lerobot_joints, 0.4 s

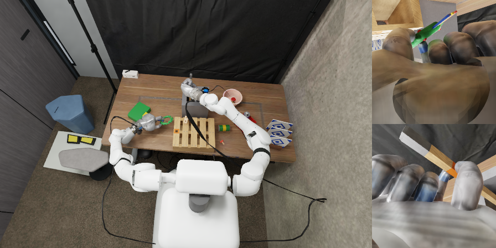R joints 0 -32 -52 -108 -122 46 7, 684 53 357, 96 -15 -24, -17 -98 -7, 11, tips -44 -159 215, -46 -192 218, -19 -163 136, 2 -167 131, 22 -172 125. L joints 32 44 24 -40 76 -70 57, 503 250 118, 23 -71 -67, 80 -25 54, 10, tips -37 152 211, -41 188 216, -11 152 137, 10 155 132, 31 158 127. Camera -179 42 1379, 48 2 -88, 6 -100 1
{"right_j1.pos": 0.0, "right_j2.pos": -31.8, "right_j3.pos": -52.3, "right_j4.pos": -108.1, "right_j5.pos": -121.8, "right_j6.pos": 46.4, "right_j7.pos": 7.3, "right_grip.pos": 12, "right_thumb_x.pos": -44.0, "right_thumb_y.pos": -158.9, "right_thumb_z.pos": 215.1, "right_index_x.pos": -45.8, "right_index_y.pos": -191.9, "right_index_z.pos": 217.7, "right_middle_x.pos": -18.6, "right_middle_y.pos": -163.1, "right_middle_z.pos": 136.4, "right_ring_x.pos": 1.5, "right_ring_y.pos": -167.2, "right_ring_z.pos": 131.0, "right_little_x.pos": 22.0, "right_little_y.pos": -171.7, "right_little_z.pos": 125.4, "left_j1.pos": 32.4, "left_j2.pos": 43.6, "left_j3.pos": 24.0, "left_j4.pos": -40.4, "left_j5.pos": 75.8, "left_j6.pos": -70.3, "left_j7.pos": 57.2, "left_grip.pos": 10, "left_thumb_x.pos": -36.8, "left_thumb_y.pos": 152.2, "left_thumb_z.pos": 210.9, "left_index_x.pos": -41.1, "left_index_y.pos": 188.4, "left_index_z.pos": 216.1, "left_middle_x.pos": -10.7, "left_middle_y.pos": 152.2, "left_middle_z.pos": 136.6, "left_ring_x.pos": 9.7, "left_ring_y.pos": 155.1, "left_ring_z.pos": 131.7, "left_little_x.pos": 30.6, "left_little_y.pos": 158.2, "left_little_z.pos": 126.7}

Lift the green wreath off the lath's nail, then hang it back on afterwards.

{"right_j1.pos": 1.8, "right_j2.pos": -31.1, "right_j3.pos": -52.3, "right_j4.pos": -105.7, "right_j5.pos": -121.9, "right_j6.pos": 46.3, "right_j7.pos": 5.7, "right_grip.pos": 0, "right_thumb_x.pos": -44.2, "right_thumb_y.pos": -158.4, "right_thumb_z.pos": 215.4, "right_index_x.pos": -45.5, "right_index_y.pos": -191.4, "right_index_z.pos": 217.5, "right_middle_x.pos": -18.6, "right_middle_y.pos": -163.1, "right_middle_z.pos": 136.4, "right_ring_x.pos": 1.5, "right_ring_y.pos": -167.3, "right_ring_z.pos": 131.0, "right_little_x.pos": 22.0, "right_little_y.pos": -171.7, "right_little_z.pos": 125.4, "left_j1.pos": 32.4, "left_j2.pos": 43.6, "left_j3.pos": 24.0, "left_j4.pos": -40.4, "left_j5.pos": 75.8, "left_j6.pos": -70.3, "left_j7.pos": 57.2, "left_grip.pos": 0, "left_thumb_x.pos": -36.9, "left_thumb_y.pos": 152.0, "left_thumb_z.pos": 211.1, "left_index_x.pos": -40.8, "left_index_y.pos": 187.7, "left_index_z.pos": 215.9, "left_middle_x.pos": -10.7, "left_middle_y.pos": 152.2, "left_middle_z.pos": 136.6, "left_ring_x.pos": 9.7, "left_ring_y.pos": 155.1, "left_ring_z.pos": 131.7, "left_little_x.pos": 30.6, "left_little_y.pos": 158.2, "left_little_z.pos": 126.7}
